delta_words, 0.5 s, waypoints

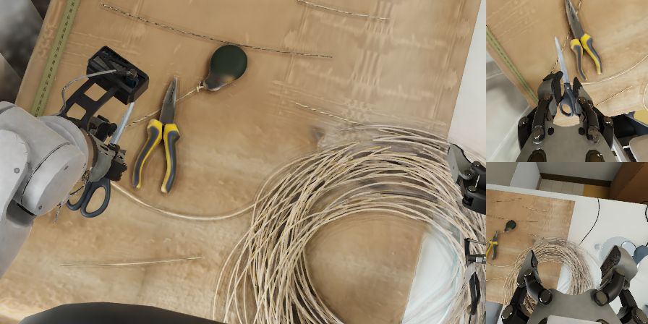R 285 828 202, 7 59 80, 100 -1 -8, 121. L -170 998 245, 18 95 27, 82 1 -58, 17. Camera 1060, 0 97 22, 100 0 0

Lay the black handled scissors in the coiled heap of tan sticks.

L right 181 up 5 near 60 cw 35 close 15
